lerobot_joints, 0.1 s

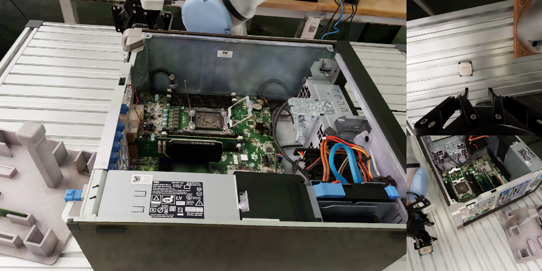R joints -19 -136 156 -107 -76 -99, 141 -208 65, 26 -4 -97, 17 99 1, 57. Camera 810 -105 492, -67 7 -73, 2 100 8
{"j1.pos": -19.3, "j2.pos": -136.0, "j3.pos": 156.0, "j4.pos": -107.3, "j5.pos": -75.5, "j6.pos": -99.4, "grip.pos": 65}

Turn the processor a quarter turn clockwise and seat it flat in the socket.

{"j1.pos": -16.9, "j2.pos": -131.4, "j3.pos": 155.2, "j4.pos": -112.1, "j5.pos": -79.2, "j6.pos": -97.2, "grip.pos": 64}
